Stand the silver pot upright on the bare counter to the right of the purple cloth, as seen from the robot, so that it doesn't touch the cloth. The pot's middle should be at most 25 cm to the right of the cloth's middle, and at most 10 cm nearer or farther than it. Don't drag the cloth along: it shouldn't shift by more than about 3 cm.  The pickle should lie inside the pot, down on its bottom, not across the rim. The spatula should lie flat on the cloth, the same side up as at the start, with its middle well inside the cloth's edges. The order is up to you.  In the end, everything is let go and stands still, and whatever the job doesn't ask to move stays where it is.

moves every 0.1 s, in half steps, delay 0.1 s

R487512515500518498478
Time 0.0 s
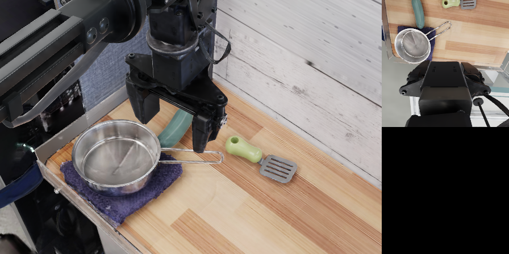C552 R498598328501600493418505557052

R474520531500534498478
R460536550499544496489
R449548561499556496500
R446552566499558496500
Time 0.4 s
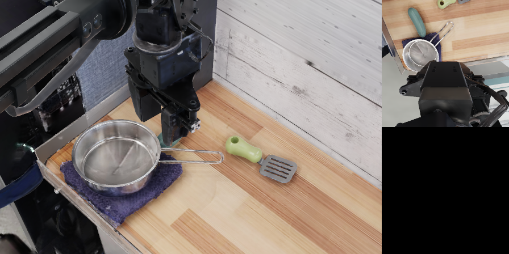C552 R494604334501600491447508584031

R445554564497556495500
R448554559497550495500
R453552554499546496500
R464544539499532496500
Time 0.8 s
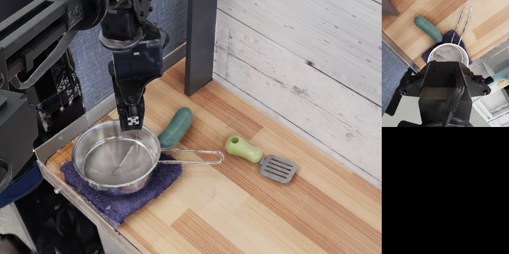C552 R485615344500599488489512599031

R476536528500520498500
R486518518500510500500
R494504510
R497498507
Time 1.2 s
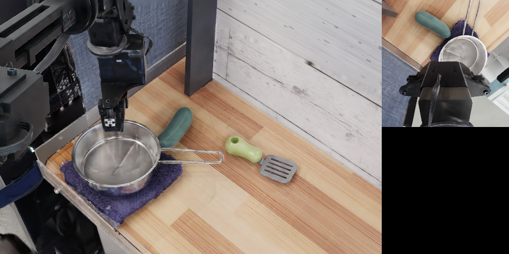C552 R483620347500599487498513599031

R497496505
R497496505
R497498505
R497498503
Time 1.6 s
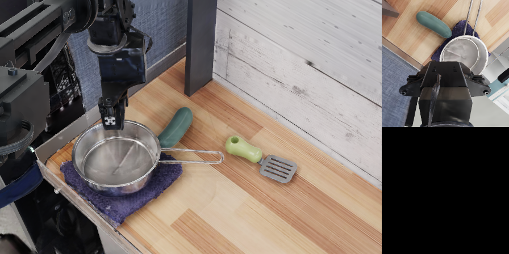C552 R483620347500599487498513599031

hold
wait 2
R501516496
R501534494
R501536494
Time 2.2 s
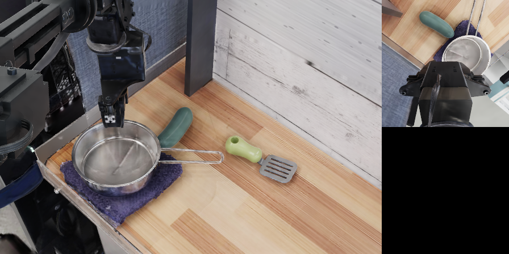C552 R483621349501600491498509600031

R500536492
R502526491
R503518493
R501510496500500500469
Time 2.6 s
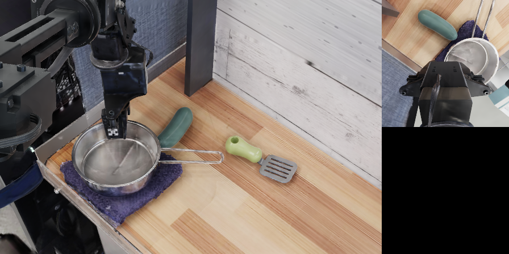C552 R483626348501600490498510599031

R501506496500500500469
R501504496498500500484
R501502496
R501502496
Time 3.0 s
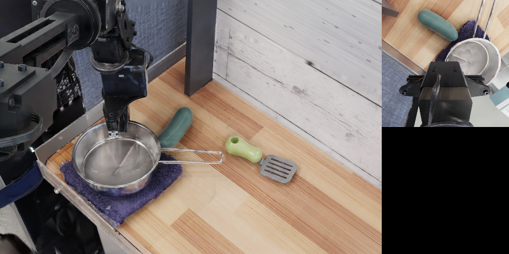C552 R483626348501600491498509600006

R501502496
R501502496
R501502498
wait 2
R503470503
R504440507
R529422485
R555412464
R582440440504504499496
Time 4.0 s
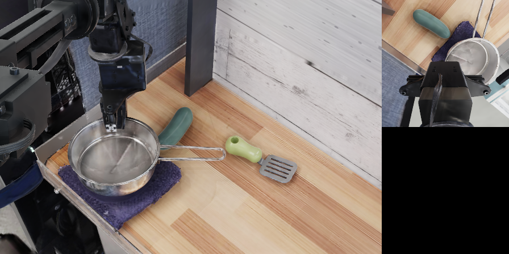C552 R485616345500599488495512599005

R601476423503506497496
R591518425501506498496
R578538440503506497496
R549544464
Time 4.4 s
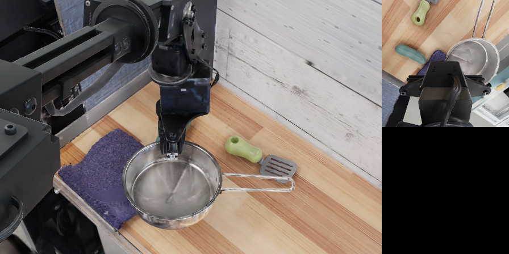C552 R502618331500599488497512599005

R529542483
R513524495
R506508499
R509498502
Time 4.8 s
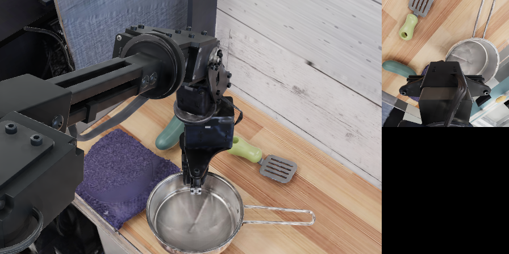C552 R505623328500599489498511599005

R509496502
R509496502
R507496503
R504498501
R504498501
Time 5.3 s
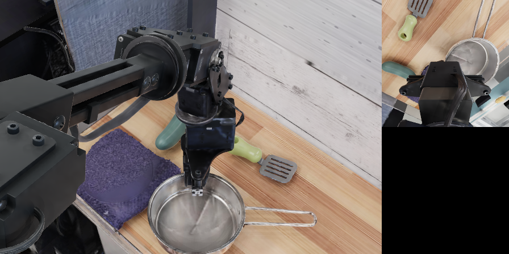C552 R505623328501599489498511599005

hold
hold
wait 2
R505514497
R513530493
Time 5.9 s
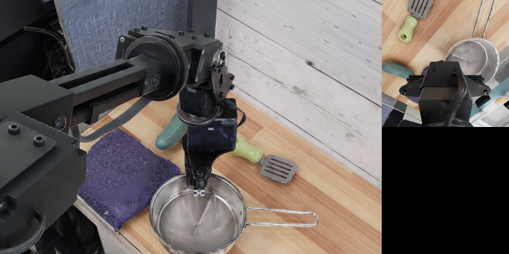C552 R506623329502600490498510600005

R510532489
R502532489
R499522494
R499516496
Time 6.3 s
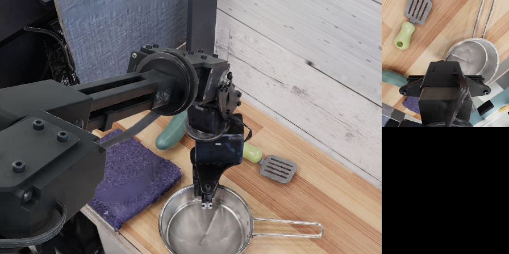C552 R508629327502600490498510600005

R499510496500500502523
R500504498500500502523
R497506497499502502516
R495504497
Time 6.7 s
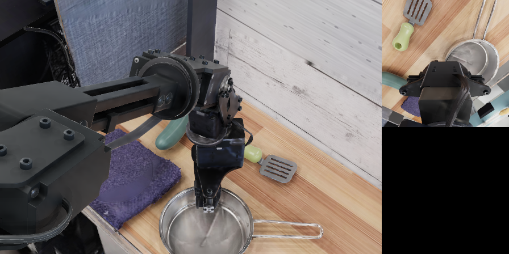C552 R508629327502600491498509600026

R497504497
R498504499
R498502499
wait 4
R501474504
R502444510
R503430512503520497500
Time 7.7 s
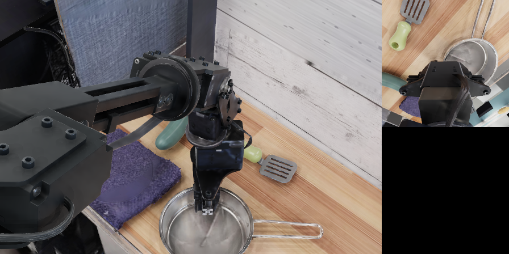C552 R507628325500599486498514599027

R506426517511542493500
R523454536513556495516
R541482554513564495516
R552508562510556498508
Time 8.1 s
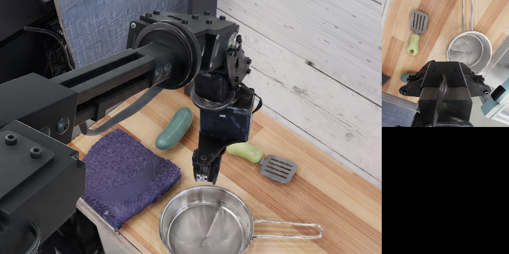C552 R512617332503600496535502594041

R550538556505546503500
R537544543503528503500
R525542527500512502500
R512522516
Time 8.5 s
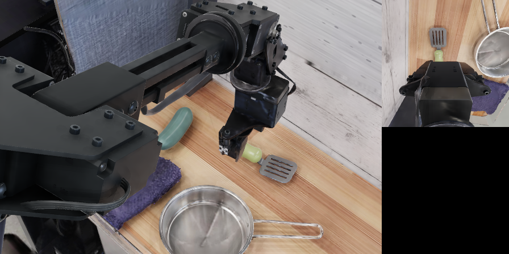C552 R519625339501600497555502584042

R504504507
R503496505
R503494505
R501496506
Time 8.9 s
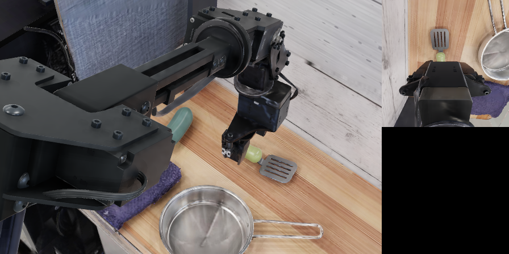C552 R520626340501600497555503583042

R501496504
hold
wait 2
R500514502
R500530502
